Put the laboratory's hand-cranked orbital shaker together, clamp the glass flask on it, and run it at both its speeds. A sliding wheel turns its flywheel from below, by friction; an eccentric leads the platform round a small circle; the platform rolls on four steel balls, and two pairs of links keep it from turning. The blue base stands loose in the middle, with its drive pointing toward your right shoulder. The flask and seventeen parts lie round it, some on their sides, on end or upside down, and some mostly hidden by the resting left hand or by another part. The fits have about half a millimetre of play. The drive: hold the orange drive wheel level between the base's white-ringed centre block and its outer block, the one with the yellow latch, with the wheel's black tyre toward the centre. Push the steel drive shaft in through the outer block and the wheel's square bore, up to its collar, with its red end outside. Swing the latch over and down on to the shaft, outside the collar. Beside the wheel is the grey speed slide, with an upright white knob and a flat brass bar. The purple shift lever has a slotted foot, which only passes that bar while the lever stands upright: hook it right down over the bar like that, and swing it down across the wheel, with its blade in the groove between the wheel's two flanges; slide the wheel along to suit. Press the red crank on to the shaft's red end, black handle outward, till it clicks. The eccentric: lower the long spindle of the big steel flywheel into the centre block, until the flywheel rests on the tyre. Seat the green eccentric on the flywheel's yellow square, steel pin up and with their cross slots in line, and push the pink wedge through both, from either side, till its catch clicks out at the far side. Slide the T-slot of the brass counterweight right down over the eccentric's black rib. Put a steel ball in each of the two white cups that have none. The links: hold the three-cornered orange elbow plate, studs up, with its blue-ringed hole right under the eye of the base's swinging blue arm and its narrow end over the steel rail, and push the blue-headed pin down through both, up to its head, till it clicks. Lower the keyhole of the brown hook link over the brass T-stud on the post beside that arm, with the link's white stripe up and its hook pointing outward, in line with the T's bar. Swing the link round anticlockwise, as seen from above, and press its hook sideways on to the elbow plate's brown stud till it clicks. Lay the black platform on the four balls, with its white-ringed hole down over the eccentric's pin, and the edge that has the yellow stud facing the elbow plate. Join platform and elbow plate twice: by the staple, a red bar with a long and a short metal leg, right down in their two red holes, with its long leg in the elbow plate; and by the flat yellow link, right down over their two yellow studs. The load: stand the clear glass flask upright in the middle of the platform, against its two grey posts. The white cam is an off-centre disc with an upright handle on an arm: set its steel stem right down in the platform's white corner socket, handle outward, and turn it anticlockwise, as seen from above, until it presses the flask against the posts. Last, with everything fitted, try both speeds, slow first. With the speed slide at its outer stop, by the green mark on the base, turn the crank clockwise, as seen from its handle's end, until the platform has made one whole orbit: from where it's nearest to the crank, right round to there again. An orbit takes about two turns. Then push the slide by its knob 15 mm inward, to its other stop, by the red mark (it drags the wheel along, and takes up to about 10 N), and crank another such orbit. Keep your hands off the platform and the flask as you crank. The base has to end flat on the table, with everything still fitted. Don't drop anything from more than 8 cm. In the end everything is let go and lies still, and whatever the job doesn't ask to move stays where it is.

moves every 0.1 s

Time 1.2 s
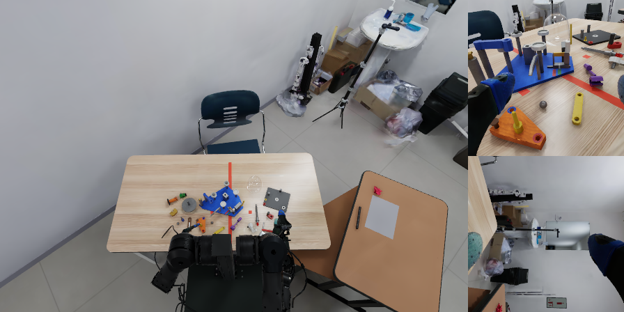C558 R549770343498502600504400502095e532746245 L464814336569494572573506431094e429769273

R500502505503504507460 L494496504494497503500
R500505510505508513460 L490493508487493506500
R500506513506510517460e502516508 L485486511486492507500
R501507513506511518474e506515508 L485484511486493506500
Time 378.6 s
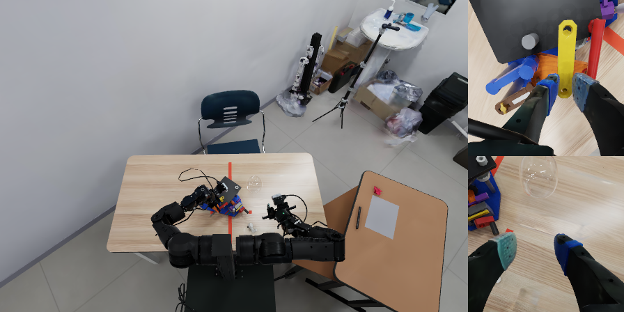C558 R546791362477564573595499531033e586720296 L475809371522596516558500419013e423756328

L500504499
L501506498
L500500500
hold
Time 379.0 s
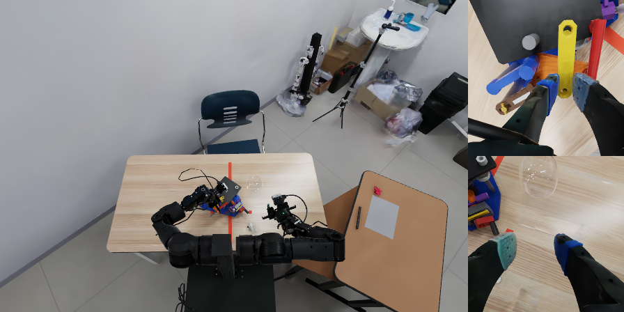C558 R546791362477564573595499531033e586720296 L475809371522596516558501419013e423756328

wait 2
L500497500
L500493500
L500492499
L500491500
L499497500
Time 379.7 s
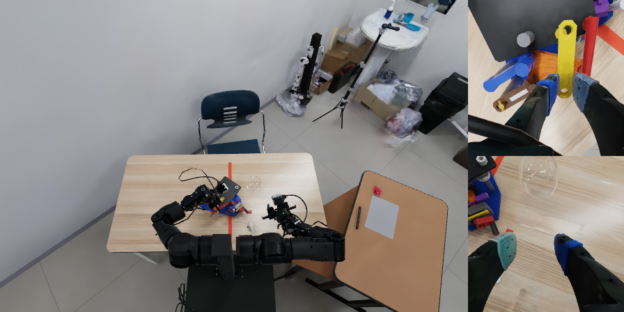C558 R546791362476564573595499531033e586720296 L476808370522597515557500418013e423755328

L498502501
L498504502
L499502502
hold
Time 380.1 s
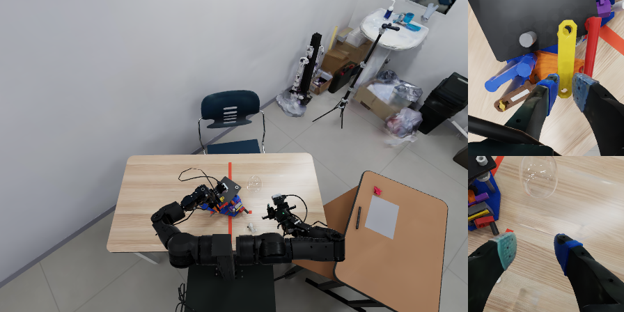C558 R546791362477564573595499531033e586720296 L476808370522596515558500418013e422755328

hold
hold
hold
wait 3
L499500501
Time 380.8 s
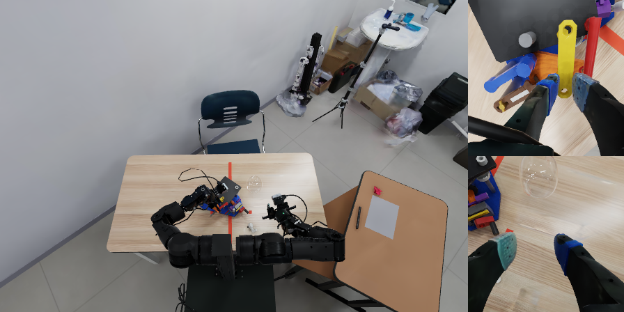C558 R546791362477564573595499531033e586720296 L476809370522596515558500418013e422755328

L499501501
L498502501
L499501501
hold
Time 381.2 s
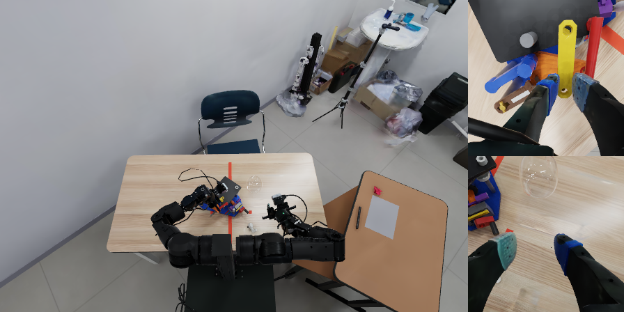C558 R546791362477564573595499531033e586720296 L475809371522596515558500418013e422755328

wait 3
L500500500
L500501500
hold
hold
L501501500
hold
hold
L501501499
L501503500
L501503500
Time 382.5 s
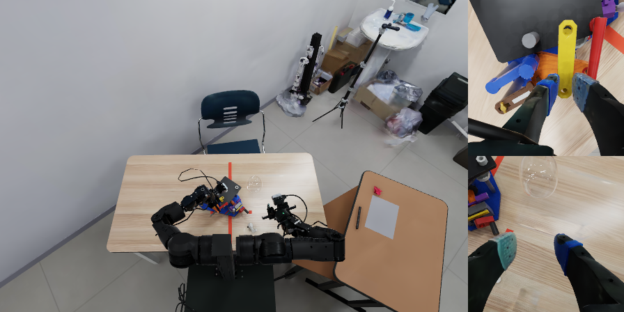C558 R546791362476564573595499531033e586720296 L475810371522596516558500419013e423756328

L500505499
L500507499
L500500500
hold
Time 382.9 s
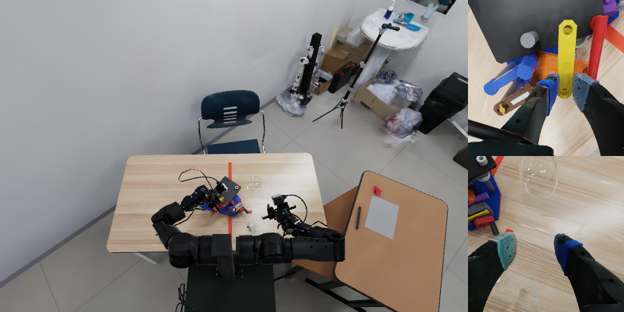C558 R546791362476564573595499531033e586720296 L475810371522596515558500418013e423756328

L501498501
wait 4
L501501500
L501504500
L500503500
hold
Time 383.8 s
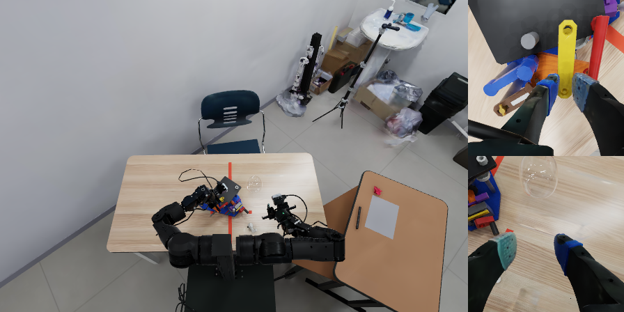C558 R546791362476564573595499531033e586720296 L475811371522596515558500419013e423756328

hold
hold
L500502500
L501502500
L500503500
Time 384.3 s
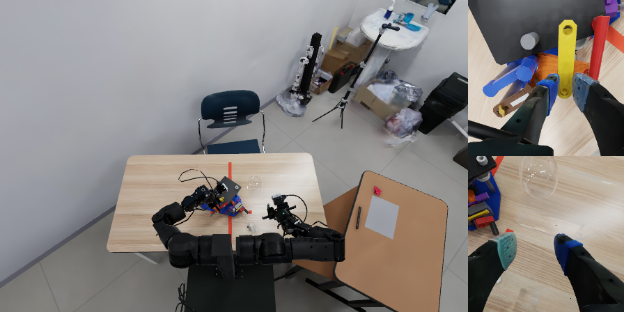C558 R546791362476564573595499531033e586720296 L475811371522596516558500419013e423756328

L500503500
L499501500501496500490
L498499499501491500490
L497499498501489501490
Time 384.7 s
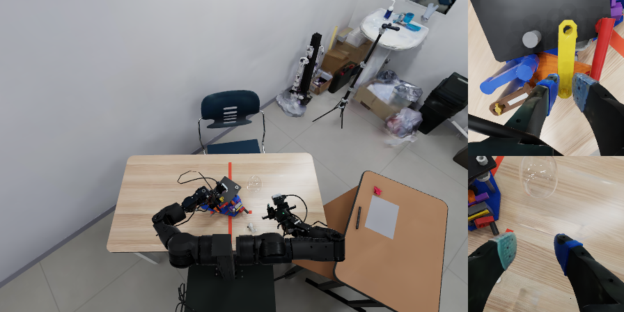C558 R546791362476564573595499531033e586720296 L475812371520596518564501424013e423757328

L497500496500490501490
L498501495500494500490
L497501495499496500490
L496501495499497500490
